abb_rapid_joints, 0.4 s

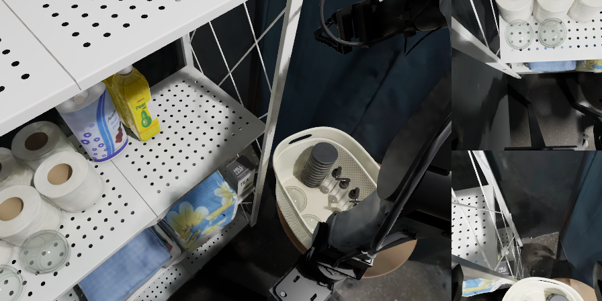R joints -63 85 81 -53 -43 -42, 259 -468 268, 79 -5 -61, -11 -99 -6, 98. L joints 21 63 90 -91 10 19, 194 247 309, 47 -2 -88, -1 -100 2, 98. Camera 38 2 599, 40 -35 -85, -66 -75 0
T_ROB_R: MoveAbsJ [-63.3,84.7,81.1,-53.4,-43.0,-41.9], vmax, fine, tool0;
T_ROB_R: g_MoveTo 98.2;
T_ROB_L: MoveAbsJ [20.9,63.1,89.9,-90.8,10.4,18.6], vmax, fine, tool0;
T_ROB_L: g_MoveTo 98.2;

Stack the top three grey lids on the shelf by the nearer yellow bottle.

T_ROB_R: MoveAbsJ [-59.2,75.4,58.7,-34.3,-20.0,-21.7], vmax, fine, tool0;
